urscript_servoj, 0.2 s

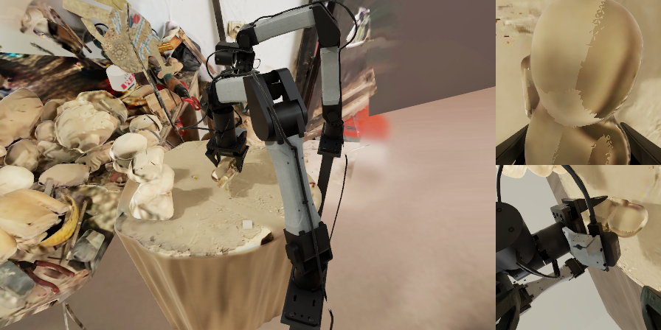R joints 7 101 81 -68 -63 26, 302 -118 201, -10 88 -46, -34 -46 -82, 92. L joints -44 120 97 -68 3 47, 281 33 61, -5 -2 -100, -100 1 5, 65. Camera 14 753 662, 22 -76 -61, -96 -28 1
servoj([0.1300, 1.7559, 1.4175, -1.1944, -1.0971, 0.4471]) # right
rq_move(17) # right
servoj([-0.7594, 2.0941, 1.6894, -1.1898, 0.0509, 0.8217]) # left
rq_move(87) # left

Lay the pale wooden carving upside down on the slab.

rq_move(16) # right
servoj([-0.7601, 2.1259, 1.6718, -1.2422, 0.0731, 0.8227]) # left
rq_move(192) # left
